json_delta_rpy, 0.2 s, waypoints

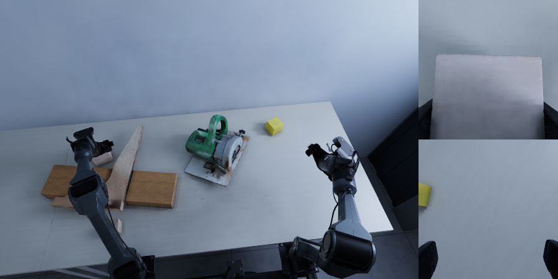R 298 -424 197, 52 -19 -83, -75 -57 -34, 98. L 518 502 61, 43 12 -89, 31 -95 2, 80. Camera -125 32 1053, 55 -4 -83, -9 -100 -2

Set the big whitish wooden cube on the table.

{"right": {"position": {"x": 0.1, "y": 0.0, "z": 0.1}, "rotation": {"roll": -0.1, "pitch": 0.0, "yaw": 0.0}, "grip": 1.00}, "left": {"position": {"x": 4.0, "y": 3.8, "z": 0.0}, "rotation": {"roll": 1.2, "pitch": -1.5, "yaw": 0.0}, "grip": 0.39}}
